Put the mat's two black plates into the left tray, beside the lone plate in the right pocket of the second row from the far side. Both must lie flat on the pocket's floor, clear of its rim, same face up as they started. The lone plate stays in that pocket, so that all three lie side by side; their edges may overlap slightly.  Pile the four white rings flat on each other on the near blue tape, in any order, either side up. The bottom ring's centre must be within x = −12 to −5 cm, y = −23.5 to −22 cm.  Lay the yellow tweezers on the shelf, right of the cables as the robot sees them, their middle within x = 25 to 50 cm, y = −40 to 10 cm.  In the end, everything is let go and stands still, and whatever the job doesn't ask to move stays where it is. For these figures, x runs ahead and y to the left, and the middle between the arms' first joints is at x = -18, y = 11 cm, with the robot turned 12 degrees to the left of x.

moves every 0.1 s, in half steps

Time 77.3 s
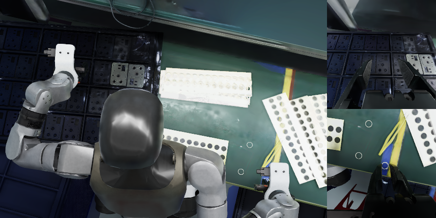C573 R573785283501587550600501496016e532734241 L436765367505570572600500493057e413739297

R501508492
R501502492
R501500494
R501500494
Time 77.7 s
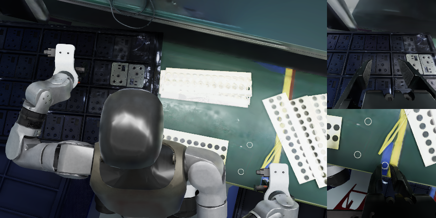C573 R573786283501587550600501496016e532735241 L436765367505570572600500493057e413739297

R499500494
R499498494
R499498496
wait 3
R501504504
R503512508
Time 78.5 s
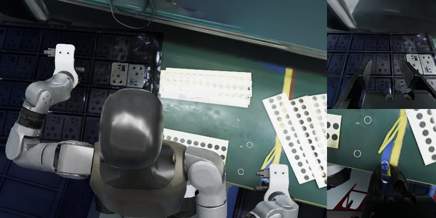C573 R573786282502587550600500496016e532734241 L436765367505570572600500493057e413739297

R501510508
R500508502
hold
hold
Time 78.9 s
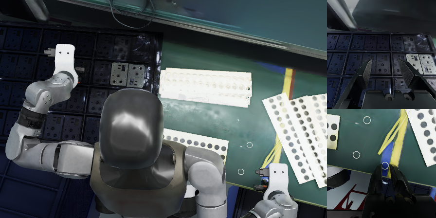C573 R573787283502587550600500496016e532735242 L436765367505570572600500493057e413739297

R500502500500500500514
R500502500500500500508
hold
hold
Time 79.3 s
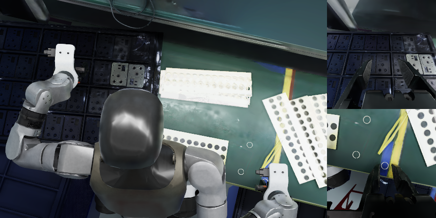C573 R573787283502587550600500496024e532735241 L436765367505570572600500493057e413739297

hold
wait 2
R500484500
R500468500
R491450534500492500500
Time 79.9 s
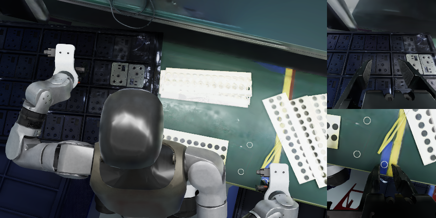C573 R573784283502587549600500496024e533734241 L436765367505570572600500493057e413739297

R479444568502486502500
R464462601502480502500
R452484617502478502500
R454512603498480502500
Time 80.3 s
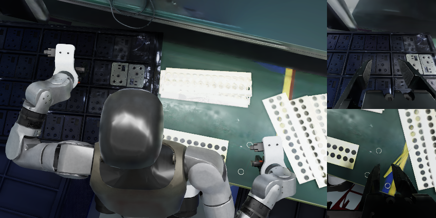C573 R567778302495586551600500510024e540736245 L436765367505570572600500493057e413739297

R462530579496484503500
R478538542496494503500
R487536520
R494522503
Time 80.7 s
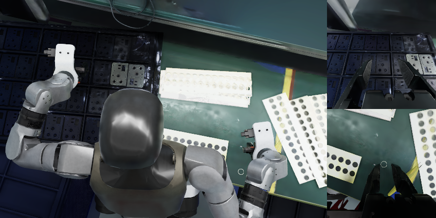C573 R564784310492587549599501514024e544740251 L436765367505570572600500493057e413739297

R497510505
R497502505
R498500502
hold
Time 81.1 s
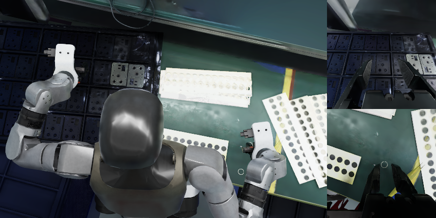C573 R564785310492587549599501514024e544741251 L436765367505570572600500493057e413739297

R498500502
R498500502
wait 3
R498508502
R498516500
R500522500
R500524498
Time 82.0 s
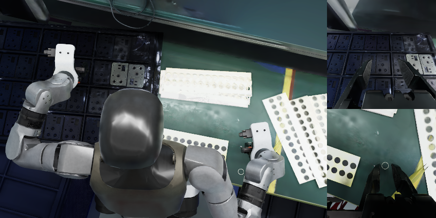C573 R563787310492587549599501514024e543741252 L436765367505570572600500493057e413739297

R500516498
R500508498
hold
hold
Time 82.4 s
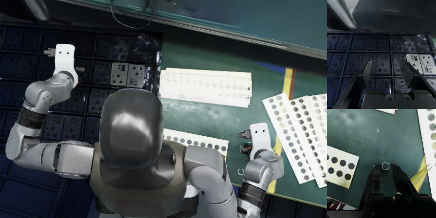C573 R563788310492587549599501515024e543742252 L436765367505570572600500493057e413739297

hold
R502502500498500500486
R502500500498500500486
R502500498498500498492
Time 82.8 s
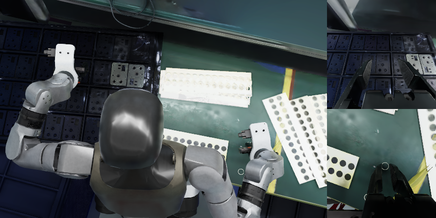C573 R563788310492587549599501515016e543742252 L436765367505570572600500493057e413739297

R502500498500500498494
R502500498500500500494
R502500498500500500494
R500484498500500500504
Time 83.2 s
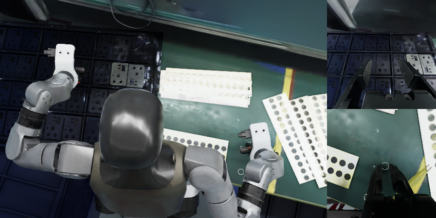C573 R563788310492587549599501515016e543741251 L436765367505570572600500493057e413739297

R500466498
R510444472500506500500
R520434446502512502500
R532454410504520501500
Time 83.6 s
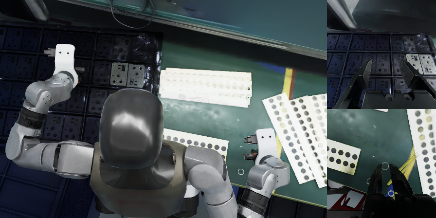C573 R566781301495588547600501508016e541737247 L436765367505570572600500493057e413739297

R539474392506524499500
R541504402506520497500
R538520421506514497500
R523530452504506499500
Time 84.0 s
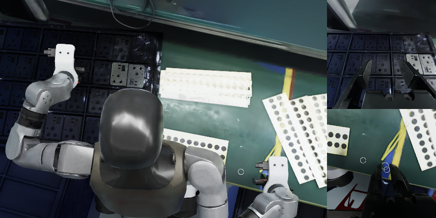C573 R572782285501587549600501496016e533734241 L436765367505570572600500493057e413739297

R513528469
R506518487
R501508494
hold
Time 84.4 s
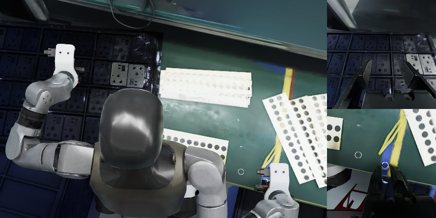C573 R573785283501587549600501496016e532734241 L436765367505570572600500493057e413739297

hold
hold
R502506500
R503512504
R503510504
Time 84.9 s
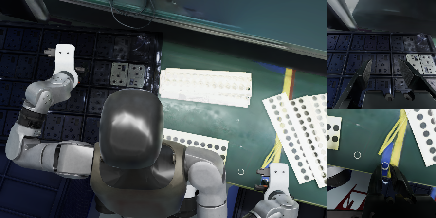C573 R573786283501587550600501496016e532735241 L436765367505570572600500493057e413739297

R502504502
hold
hold
hold
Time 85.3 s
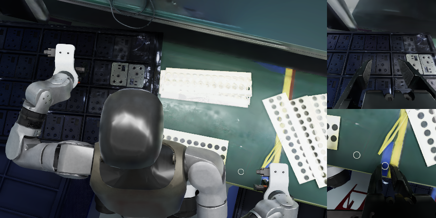C573 R573787283501587549600501495016e532735242 L436765367505570572600500493057e413739297

R500498502500498498514
R500500500500498498508
hold
hold
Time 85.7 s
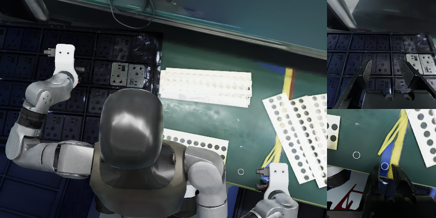C573 R573787283501587550600501496024e532735242 L436765367505570572600500493057e413739297

hold
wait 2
R500484500
R498468500
R464460516
